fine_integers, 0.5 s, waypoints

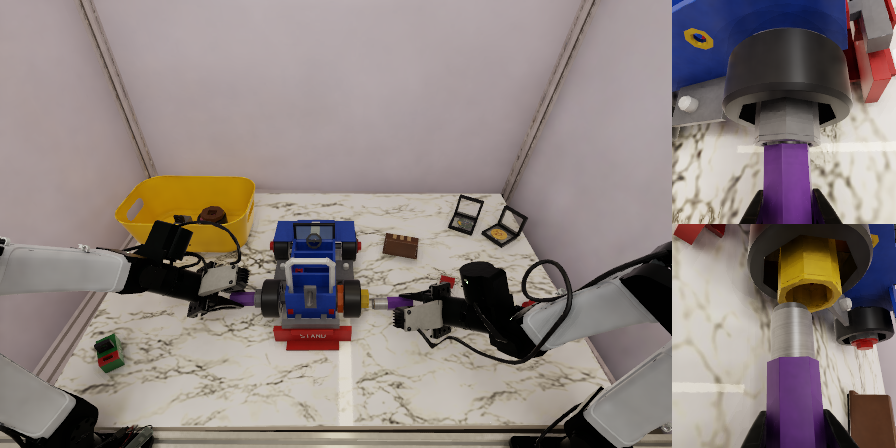R 274 -156 51, 52 71 -48, 66 2 75, 29. L 278 206 59, 23 -70 -67, -96 -4 -29, 28. Camera -161 -1 647, 76 0 -65, 0 -100 1
27415,-15577,5112,14763,22157,15804,2922,27776,20562,5908,17634,-19154,10451,2798

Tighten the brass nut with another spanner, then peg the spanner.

27903,-14896,5905,14664,21921,16015,0,27769,20564,5903,17631,-19138,10464,0
